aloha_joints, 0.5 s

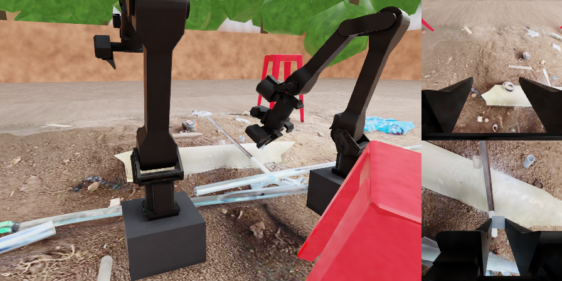R joints 22 77 29 -10 4 1, 277 -151 119, 51 13 -85, 33 -94 6, 18. L joints 0 71 74 -44 0 0, 355 250 378, 76 0 -64, 0 -100 -1, 86. Camera -484 335 372, 90 -36 -26, -37 -93 0
[0.001, 1.232, 1.293, -0.764, -0.007, 0.003, 1.00, 0.385, 1.341, 0.501, -0.177, 0.074, 0.011, 0.21]

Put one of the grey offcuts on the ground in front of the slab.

[0.001, 1.232, 1.293, -0.764, -0.007, 0.003, 1.00, -0.061, 1.374, 0.272, 0.066, -0.258, -0.534, 0.00]
